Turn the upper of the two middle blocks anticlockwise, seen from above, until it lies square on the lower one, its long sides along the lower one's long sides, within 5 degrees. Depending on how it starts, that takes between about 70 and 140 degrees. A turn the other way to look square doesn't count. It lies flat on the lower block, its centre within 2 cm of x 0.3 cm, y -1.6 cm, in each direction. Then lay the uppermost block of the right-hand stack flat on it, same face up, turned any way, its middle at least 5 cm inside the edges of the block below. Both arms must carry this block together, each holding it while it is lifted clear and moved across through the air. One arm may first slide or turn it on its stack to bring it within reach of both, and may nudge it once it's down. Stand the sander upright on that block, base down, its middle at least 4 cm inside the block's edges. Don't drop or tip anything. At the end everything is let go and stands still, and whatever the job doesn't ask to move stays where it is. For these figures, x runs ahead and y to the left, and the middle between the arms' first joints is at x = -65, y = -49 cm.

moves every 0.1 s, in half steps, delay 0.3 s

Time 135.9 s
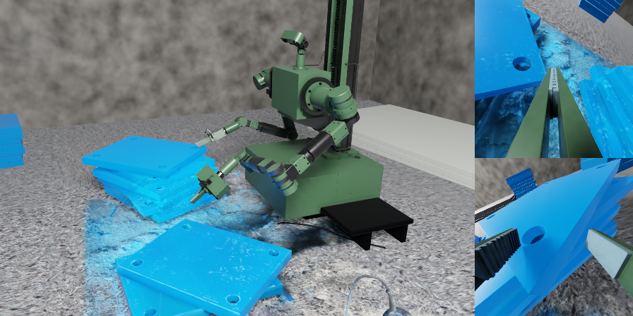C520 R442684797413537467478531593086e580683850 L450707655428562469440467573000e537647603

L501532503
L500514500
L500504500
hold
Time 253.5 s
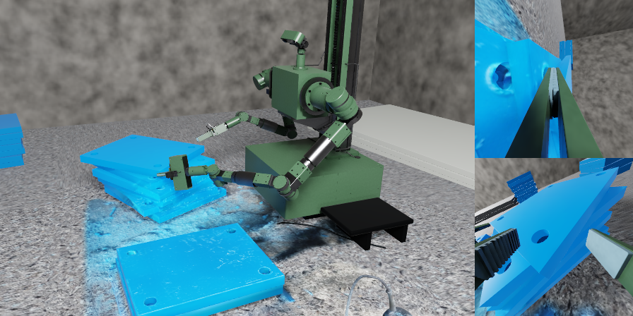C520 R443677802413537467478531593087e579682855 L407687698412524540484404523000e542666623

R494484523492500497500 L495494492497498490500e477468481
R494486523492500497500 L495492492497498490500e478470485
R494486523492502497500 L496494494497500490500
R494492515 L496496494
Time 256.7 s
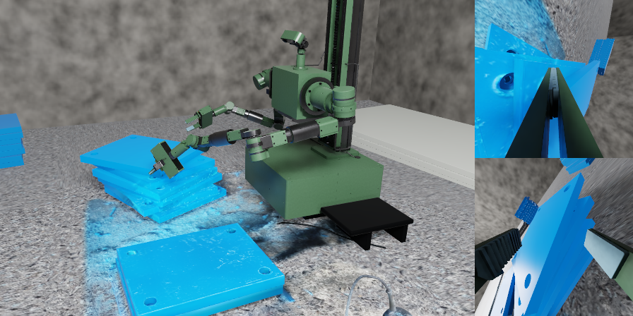C520 R423667836415531457493574567083e562676880 L399684694432565533443424531000e513616620

R478500520490500498500 L489498507500500494500
R479500518491502497500 L490500505500500494500
R479498518492502497500 L492500505498500493500
R487498512 L494498504
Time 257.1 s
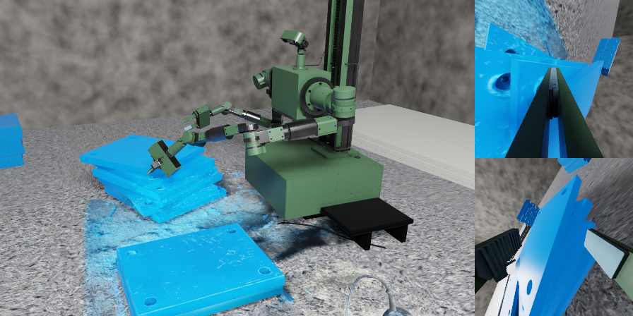C520 R419667841415530456495579562083e558676880 L397683695435568533440427531000e511613625

R486500510494500498500 L496500505499500496500
R479502511492500497500 L496500505
R474504512494502498500 L495500507499500496500
R474502512494502500500 L493500506
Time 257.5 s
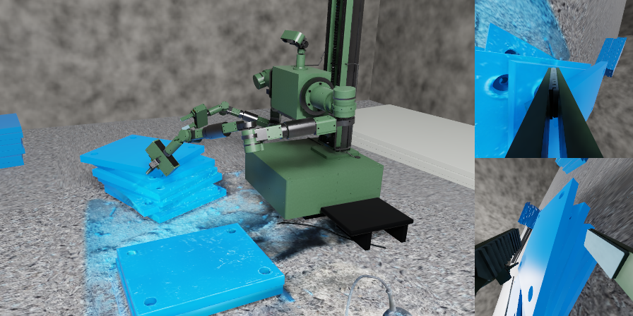C520 R415667843415529455497581558083e555676881 L396684695437571532437430532000e510612629

R474502512492500499500 L493500506499500496500
R474502512492500497500 L495500507499500496500
R476502513494502498500 L495500507499500496500
R481502510494502498500 L496502505
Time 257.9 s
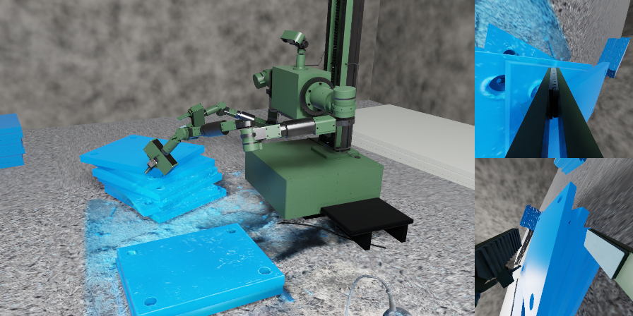C520 R410668847415527455499584553083e550677881 L394683695439573531435432533000e509612632

R479502510494500498494 L497500503501500496500
R475502510494500498494 L499500504
R475502510494502500500 L499500504
R475504510492502499500 L499502502499500497500
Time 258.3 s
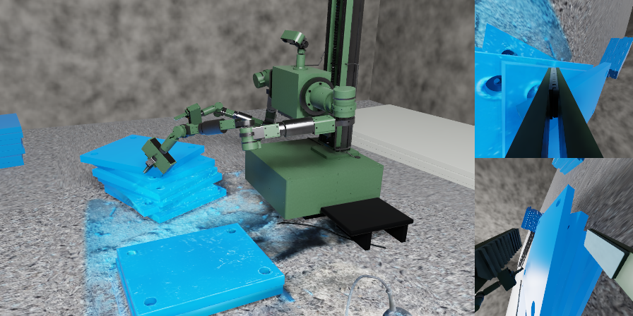C520 R405668849415527454501587550079e546678881 L393683696441574531433433533000e509612636

R474504512492500497500 L499502502
R472502511494500498500 L499500504
R472502511494502498500 L499500504
R478504509494502498500 L497500503
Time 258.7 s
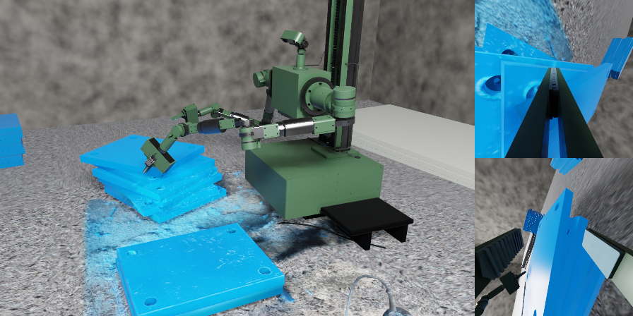C520 R400669851415526454502589545078e541678880 L392683696442575530432434533000e508612638

R478502509494500498500
R475502510492500499500
R475502510492500499500
R475504510494502498500
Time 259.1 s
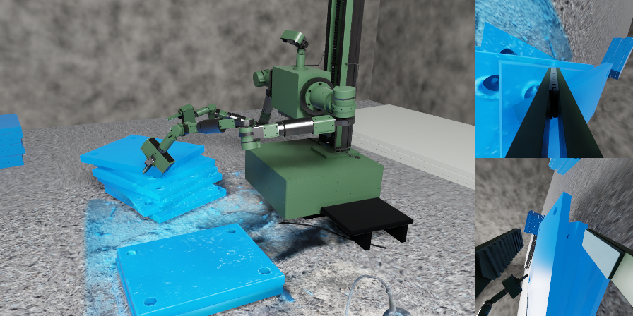C520 R395670853415525453504591542077e536678880 L392683697442575531432434533000e508612639

R475504510494502498500
R475502510492500497500
R472502511492500497500
R475502510
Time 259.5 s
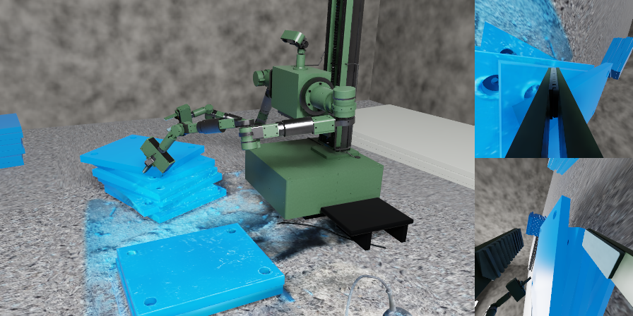C520 R390671856415524453506593537077e530678879 L392683697442575530432434533000e508612639

R478502509494502500500
R475502510492502499500
R475504510492500497500
R475504510494500498500
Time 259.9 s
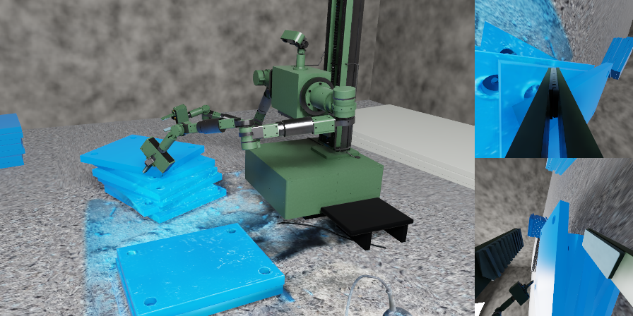C520 R385672858415523452507594533077e526678878 L392683697442575530432434533000e508612639

R473502509494502498500
R473502509492502497500
R474502512492500499500
R478502509
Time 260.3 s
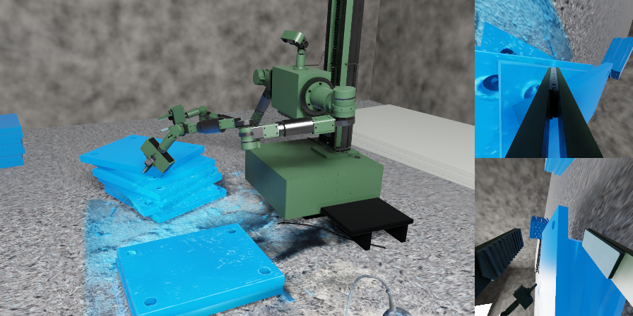C520 R379673860415522452509596528077e520678877 L392683697442575530432434533000e508612639

R477504504494502498495
R473506503492502497495
R471506502492500497500
R472506500492500497500
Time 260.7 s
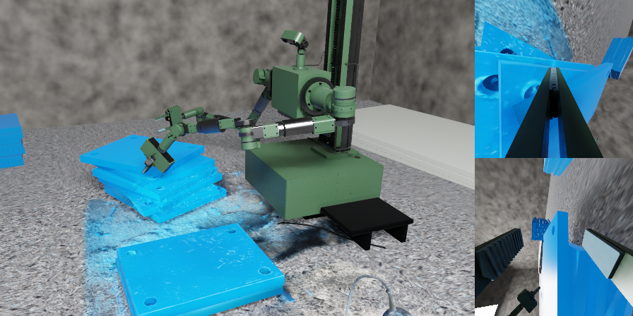C520 R374674862415521451510597523075e514677875 L392683697442575530432434533000e508612639

R473506503492502499500
R473506503492502499500
R477504500494500498500
R476506495
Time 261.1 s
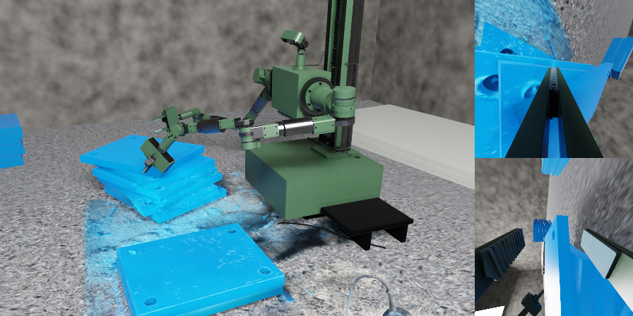C520 R368675863415519451512598517073e508676874 L392683697442575530432434533000e508612639

R476510491498500499500
R476510489496502499500
R476510489
R476510489498500499500
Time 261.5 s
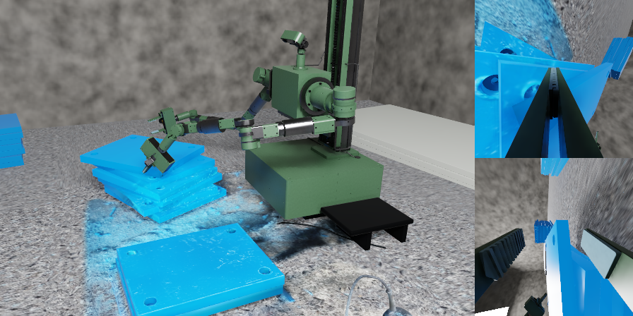C520 R363677863415519451513598514073e503675871 L392683697442575530432434533000e508612639

R478508490
R480508491497500501500
R486506493
R488506491
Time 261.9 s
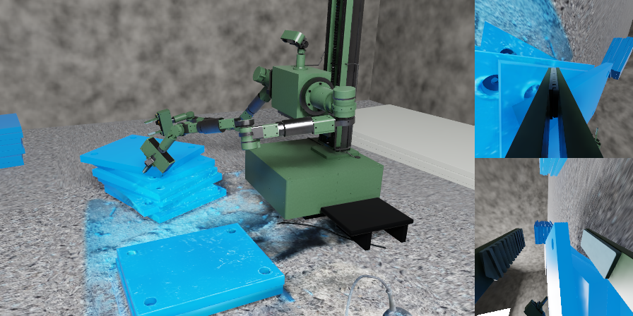C520 R359679861415519451514598513073e499675869 L392683697442575530432434533000e508612639

R489506490498500499500
R489506490
R488506491
R490506492
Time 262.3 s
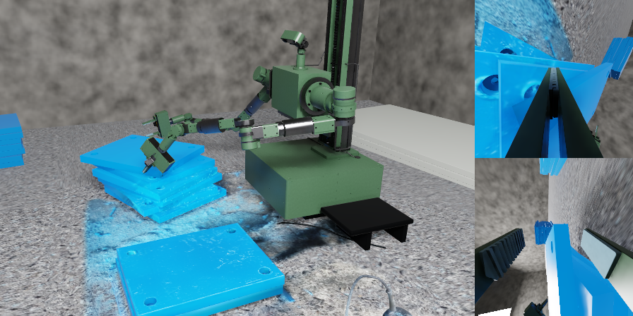C520 R356681859415518451514598511073e496674867 L392683697442575530432434533000e508612639

R492504493
R492504493498500499500
R492504493
R494504493
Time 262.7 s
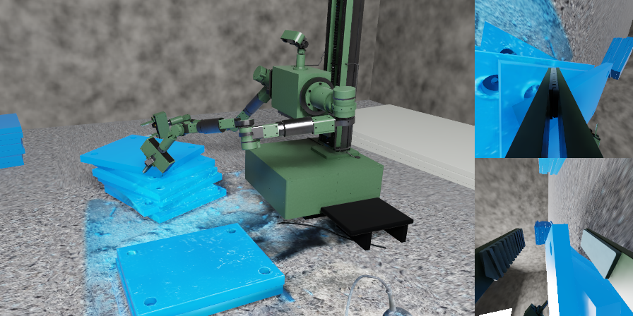C520 R354682857415518451514598511073e494674865 L392683697442575530432434533000e508612639

R495504496
R495504496
R495502496
R496502494
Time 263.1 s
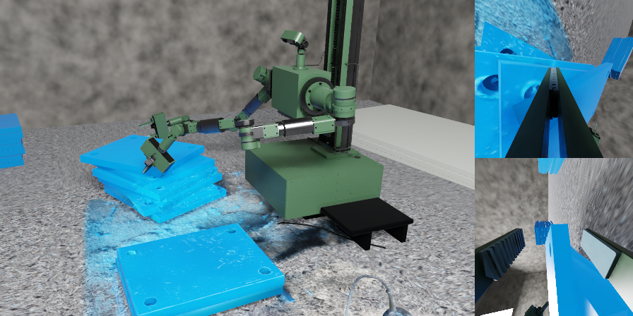C520 R352683856415518450514598510073e493674864 L392683697442575530432434533000e508612639

R494504493498500499500
R493504495
R493504495
R494504493
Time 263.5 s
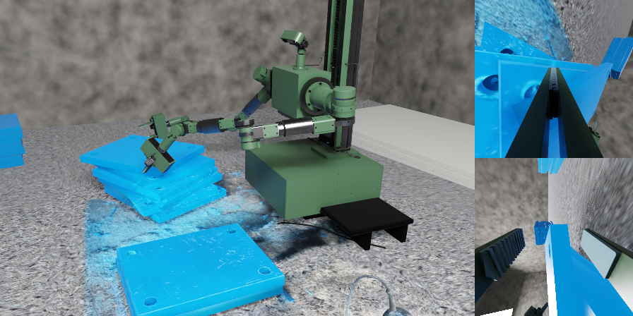C520 R352683855415518450515598510073e492674863 L392683697442575530432434533000e508612639

R496504494
R497502497
hold
hold
